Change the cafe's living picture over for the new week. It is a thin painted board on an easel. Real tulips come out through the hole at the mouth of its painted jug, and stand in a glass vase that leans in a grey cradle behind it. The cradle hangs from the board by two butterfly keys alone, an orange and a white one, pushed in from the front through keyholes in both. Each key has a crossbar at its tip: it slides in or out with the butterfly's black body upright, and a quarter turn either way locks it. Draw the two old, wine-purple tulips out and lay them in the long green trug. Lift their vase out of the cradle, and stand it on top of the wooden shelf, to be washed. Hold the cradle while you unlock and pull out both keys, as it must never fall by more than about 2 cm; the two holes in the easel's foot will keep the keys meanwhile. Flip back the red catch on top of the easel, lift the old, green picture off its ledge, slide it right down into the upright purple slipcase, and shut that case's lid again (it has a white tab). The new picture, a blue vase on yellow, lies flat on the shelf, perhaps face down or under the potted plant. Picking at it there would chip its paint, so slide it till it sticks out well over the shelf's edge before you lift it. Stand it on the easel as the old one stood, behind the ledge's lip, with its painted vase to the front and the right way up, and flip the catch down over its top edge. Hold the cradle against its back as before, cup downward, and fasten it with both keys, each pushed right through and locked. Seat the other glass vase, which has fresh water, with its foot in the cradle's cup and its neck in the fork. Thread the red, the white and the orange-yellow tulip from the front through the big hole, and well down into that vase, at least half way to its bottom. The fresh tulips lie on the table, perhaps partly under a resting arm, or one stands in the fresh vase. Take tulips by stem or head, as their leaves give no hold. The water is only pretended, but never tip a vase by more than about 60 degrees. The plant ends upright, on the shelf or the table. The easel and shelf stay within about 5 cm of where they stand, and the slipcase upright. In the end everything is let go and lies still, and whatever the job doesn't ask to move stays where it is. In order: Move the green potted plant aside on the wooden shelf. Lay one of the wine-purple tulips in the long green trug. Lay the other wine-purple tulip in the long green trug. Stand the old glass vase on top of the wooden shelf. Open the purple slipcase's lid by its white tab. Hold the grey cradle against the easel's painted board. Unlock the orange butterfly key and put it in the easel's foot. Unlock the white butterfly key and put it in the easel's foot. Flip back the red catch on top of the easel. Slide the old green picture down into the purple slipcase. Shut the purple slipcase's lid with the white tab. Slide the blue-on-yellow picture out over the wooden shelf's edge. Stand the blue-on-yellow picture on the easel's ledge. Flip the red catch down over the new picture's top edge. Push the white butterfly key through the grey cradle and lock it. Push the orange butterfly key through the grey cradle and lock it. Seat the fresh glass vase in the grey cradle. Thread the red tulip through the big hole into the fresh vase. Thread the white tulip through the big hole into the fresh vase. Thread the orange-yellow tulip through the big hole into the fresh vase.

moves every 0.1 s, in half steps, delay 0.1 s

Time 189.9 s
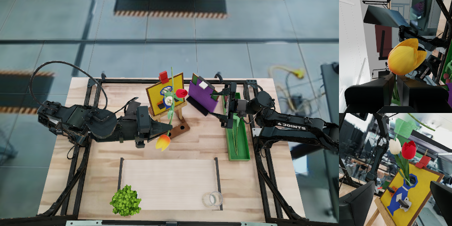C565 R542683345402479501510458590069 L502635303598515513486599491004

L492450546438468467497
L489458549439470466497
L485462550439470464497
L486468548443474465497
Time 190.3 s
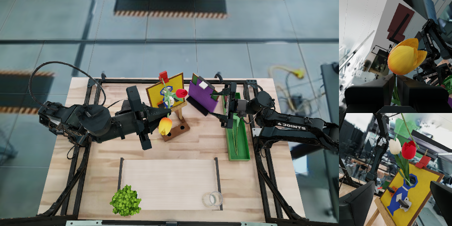C565 R542683345402479501510458590069 L501626311595502532515586451004

L482470547449478466497
L489484543461484473497
L497494536472488480497
L505508530484492490497
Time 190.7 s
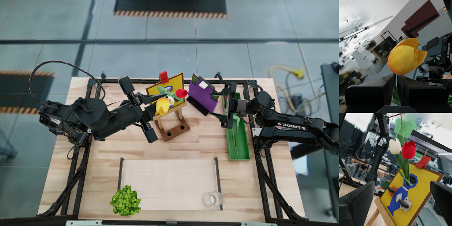C565 R542683345402479501510458590069 L499622320588495547540561432004

L509516529491496496497
L516524527
L518524525
L511514515
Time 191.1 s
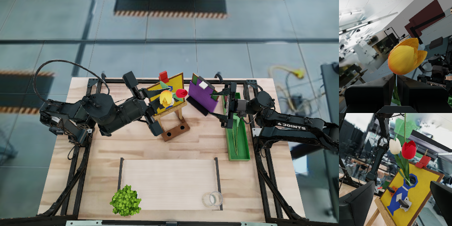C565 R542683345402479501510458590069 L501625326586495550544556430004

L503506505
hold
hold
hold
